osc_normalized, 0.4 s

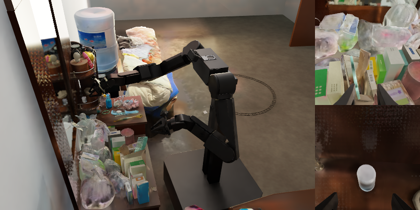R 794 -301 177, 86 -3 -51, -4 -100 0, 54. L 481 148 158, 93 -17 -31, -16 -98 6, 23. Base. Camera 797 1464 1254, -21 -80 -56, -97 25 0

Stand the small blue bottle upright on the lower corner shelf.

[-0.524, -0.114, 0.031, -0.040, -0.104, -0.257, -0.10, 0.000, 0.000, 0.000, 0.000, 0.000, 0.000, 0.54, 0.000, 0.000, 0.000]
